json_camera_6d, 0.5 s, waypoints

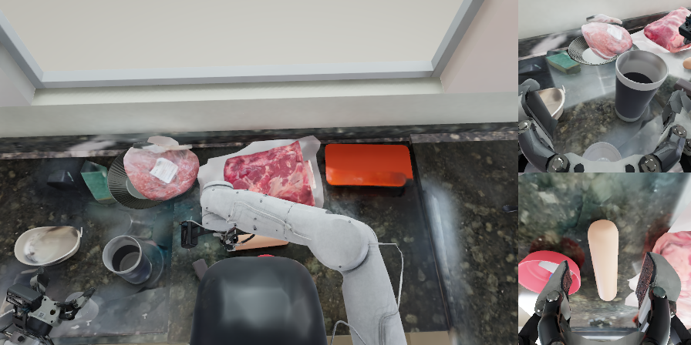R -79 179 1228, 4 43 90, -8 -90 43, 73. L -454 252 1052, 35 -78 52, 93 31 -16, 120. Camera 1262, 0 -44 -90
{"right": {"position": [-0.079, 0.179, 1.228], "rotation": [-0.996, 0.091, 0.004, -0.081, -0.900, 0.428], "gripper": 0.073}, "left": {"position": [-0.454, 0.252, 1.052], "rotation": [0.035, -0.543, -0.839, 0.935, 0.315, -0.164], "gripper": 0.120}}

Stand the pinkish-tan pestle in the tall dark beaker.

{"right": {"position": [-0.080, 0.183, 1.231], "rotation": [-0.994, 0.106, 0.009, -0.092, -0.898, 0.430], "gripper": 0.072}, "left": {"position": [-0.487, 0.236, 1.033], "rotation": [0.066, -0.542, -0.838, 0.891, 0.410, -0.195], "gripper": 0.120}}
